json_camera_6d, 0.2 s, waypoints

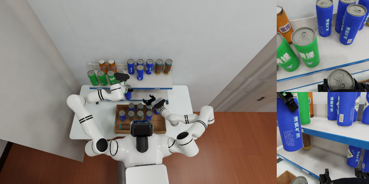R 76 53 1210, -50 -42 76, 83 -49 28, 62. L -83 -20 1093, 10 -4 99, 98 18 -10, 56. Camera 1319, 0 -51 -86
{"right": {"position": [0.076, 0.053, 1.210], "rotation": [-0.252, -0.766, -0.591, 0.830, -0.486, 0.276], "gripper": 0.062}, "left": {"position": [-0.083, -0.020, 1.093], "rotation": [0.172, -0.983, -0.060, 0.979, 0.178, -0.096], "gripper": 0.056}}

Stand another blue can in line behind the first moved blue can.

{"right": {"position": [0.107, 0.064, 1.225], "rotation": [-0.311, -0.796, -0.518, 0.824, -0.498, 0.270], "gripper": 0.062}, "left": {"position": [-0.059, -0.040, 1.068], "rotation": [0.161, -0.985, -0.068, 0.981, 0.167, -0.097], "gripper": 0.016}}
